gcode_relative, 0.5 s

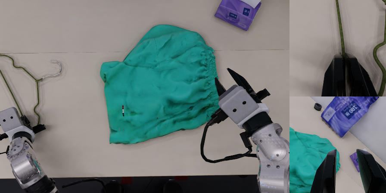R 378 -117 310, 83 48 -28, 56 -66 50, 27. L 286 404 18, 66 41 -63, 55 -84 2, 4. Camera 142 15 856, 30 4 -95, 14 -99 0

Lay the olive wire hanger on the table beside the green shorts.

T1 G91 G1 X0.0 Y0.0 Z0.0 A0.0 B0.0 C0.0 S27.7
T2 G91 G1 X-0.6 Y0.4 Z-9.0 A0.0 B0.0 C0.0 S0.0
